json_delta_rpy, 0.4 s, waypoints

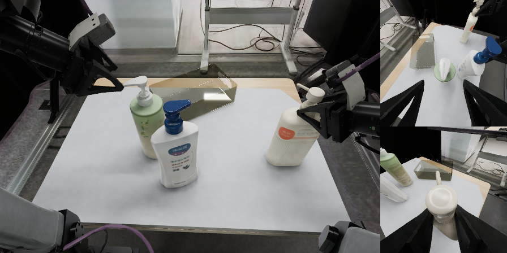R 285 -233 191, 68 56 -47, 63 -77 -1, 35. L 294 177 271, 30 -67 -68, -91 -41 0, 68. Camera -77 -2 543, 66 5 -75, 4 -100 -3

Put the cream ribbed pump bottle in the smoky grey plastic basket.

{"right": {"position": {"x": 0.4, "y": 0.5, "z": -0.1}, "rotation": {"roll": -0.2, "pitch": 0.3, "yaw": -0.3}, "grip": 0.00}, "left": {"grip": 0.74}}
